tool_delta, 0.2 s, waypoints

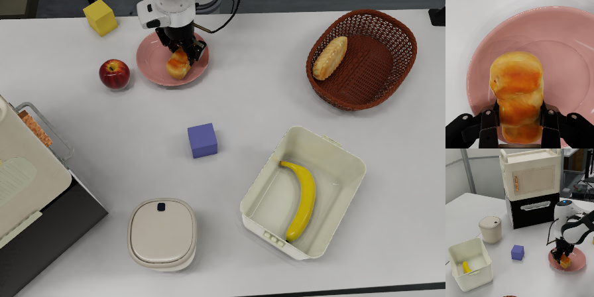R -93 823 651, 2 100 2, -87 1 50, 46. Camera 858, 1 91 42, 100 -2 0

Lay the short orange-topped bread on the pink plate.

R506502507499503502521
